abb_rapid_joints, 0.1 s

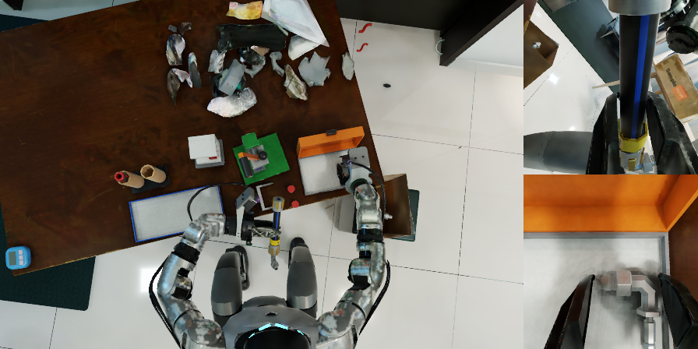R joints -44 -42 18 43 36 37 15, 400 -254 19, 67 8 -73, 12 -99 0, 50. L joints -38 32 -36 16 -67 45 -58, 224 -34 117, -13 -99 -7, -54 1 84, 17. Camera 261 5 1189, 10 -1 -99, -5 -100 0
T_ROB_R: MoveAbsJ [-43.7,-41.9,17.7,42.6,35.8,36.6,14.8], vmax, fine, tool0;
T_ROB_R: g_MoveTo 50.1;
T_ROB_L: MoveAbsJ [-38.4,32.4,-35.8,16.1,-67.1,45.3,-58.1], vmax, fine, tool0;
T_ROB_L: g_MoveTo 17.5;

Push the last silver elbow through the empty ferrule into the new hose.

T_ROB_R: MoveAbsJ [-44.7,-41.1,18.2,44.6,35.1,36.0,15.1], vmax, fine, tool0;
T_ROB_R: g_MoveTo 50.4;
T_ROB_L: g_MoveTo 0.0;
